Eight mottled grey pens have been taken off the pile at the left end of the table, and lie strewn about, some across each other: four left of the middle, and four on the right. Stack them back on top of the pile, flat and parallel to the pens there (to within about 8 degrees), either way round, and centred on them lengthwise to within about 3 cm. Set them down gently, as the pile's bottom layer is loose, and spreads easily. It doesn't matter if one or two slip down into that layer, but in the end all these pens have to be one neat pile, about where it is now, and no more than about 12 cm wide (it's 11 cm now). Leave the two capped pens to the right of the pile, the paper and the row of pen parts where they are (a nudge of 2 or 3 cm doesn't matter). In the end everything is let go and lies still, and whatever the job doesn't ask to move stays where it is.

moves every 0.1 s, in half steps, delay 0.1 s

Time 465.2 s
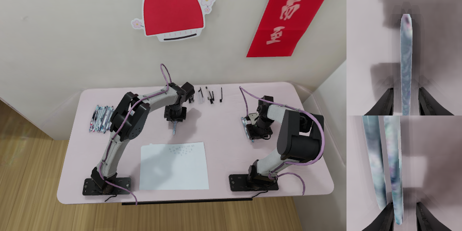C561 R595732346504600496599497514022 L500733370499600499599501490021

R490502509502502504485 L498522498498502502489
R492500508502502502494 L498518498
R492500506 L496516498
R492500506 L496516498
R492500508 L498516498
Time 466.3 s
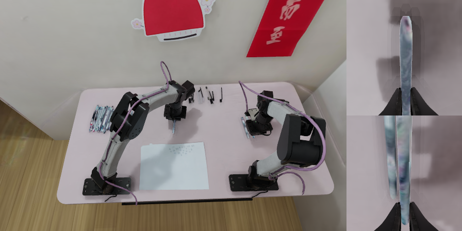C561 R591724349503600499599497515008 L498729369497600497599503489008

R414462494494514504500 L418436506
R412470497496516504500 L412456501
R412470507500520504500 L414470498500506500500
R410474511502518504500 L418474498502508500500
R410480511500520504500 L418474502504506498500
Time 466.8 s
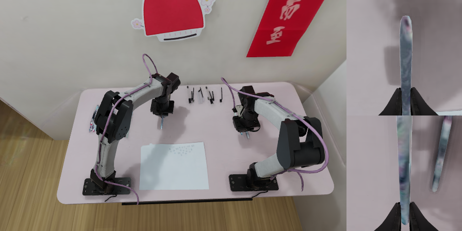C561 R575718350504600498599497514008 L483720370497600496599503490008

R408486511498520504500 L420474506506506498500
R410488509498520504500 L424476510506506496500
R408488511500520504500 L423478512508506496500
R406488511500520504500 L422480510508506496500
R408488511500518504500 L424482510508508498500
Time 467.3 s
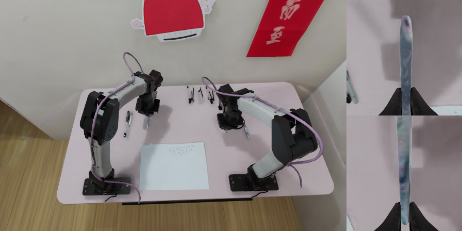C561 R557717352503600498599497510008 L467718371497600495599502490008

R406490511500518502500 L424482510508508498500
R408492509500518502500 L422486510508508498500
R410494509498518502500 L422488508506508498500
R410496509498518502500 L420488508508508498500
R408498509498516502500 L420490510508508498500
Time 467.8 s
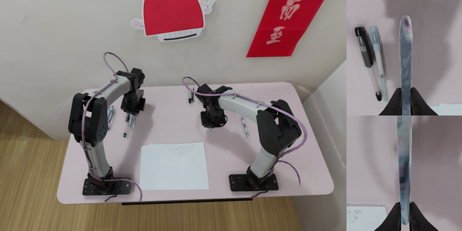C561 R539717355503600499600497505008 L451717372498600495599501490008

R410498507500514502500 L422490508508508498500
R410500505500514502500 L422492510508508500500
R410502505498516502500 L422496508508508500500
R410504505498516502500 L424496506508508500500
R410510505498514502500 L420500506508508500500
